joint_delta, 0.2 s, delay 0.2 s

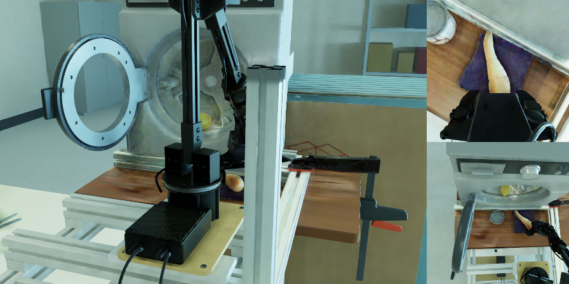R joints -14 0 59 39 22 -80, 216 -12 47, 27 17 -95, 52 -85 0, 50. Camera -623 -256 392, 90 32 -29, 33 -94 0

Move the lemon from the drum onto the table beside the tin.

R575369463320589865501
